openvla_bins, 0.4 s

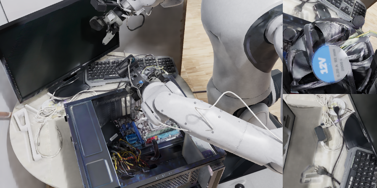R -174 -225 1075, -74 66 12, -45 -62 64, 121. L 6 -43 927, -21 -28 94, 78 -62 -1, 95. Camera 911, -1 -71 -70

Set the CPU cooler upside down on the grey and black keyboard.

158 142 108 103 85 110 255 118 117 125 171 132 89 114
